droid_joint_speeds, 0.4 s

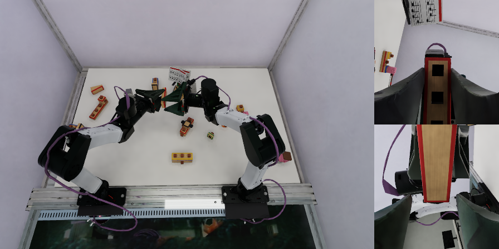R joints 26 101 59 31 -50 90, 330 29 235, 23 97 -13, -16 -9 -98, 56. L joints -28 92 40 47 4 -99, 394 51 217, 85 -52 -10, 17 9 98, 31. Camera -154 -36 928, 48 -3 -88, -2 -100 2

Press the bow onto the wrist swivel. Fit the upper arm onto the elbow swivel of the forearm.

[0.00, 0.00, 0.00, 0.01, 0.00, 0.00, 0.34, 0.00, 0.00, 0.00, 0.00, 0.00, 0.00, 1.00]
